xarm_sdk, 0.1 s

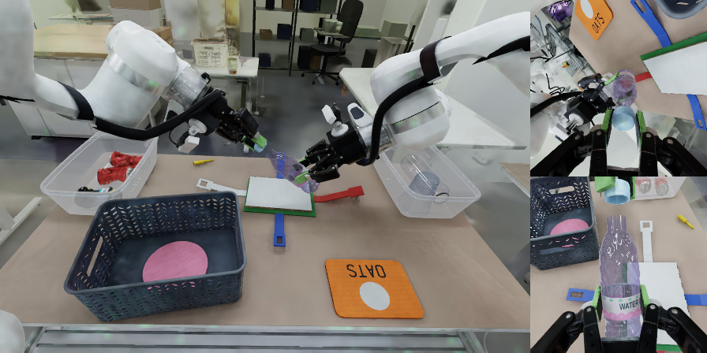R 456 -89 153, 0 82 -58, 100 0 0, 50. L 458 21 234, -1 -77 -64, 61 50 -61, 30. Camera -82 23 555, 79 -4 -61, -1 -100 5
right.set_servo_cartesian([455.7, -89.0, 152.9, -179.6, -54.8, 89.5])
right.set_gripper_position(509)
left.set_servo_cartesian([458.2, 20.5, 233.5, -136.2, 27.7, 153.1])
left.set_gripper_position(305)

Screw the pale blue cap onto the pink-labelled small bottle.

right.set_servo_cartesian([455.6, -88.8, 152.9, -179.5, -54.8, 89.4])
right.set_gripper_position(99)
left.set_servo_cartesian([457.5, 16.8, 229.0, -136.2, 27.6, 153.1])
left.set_gripper_position(0)
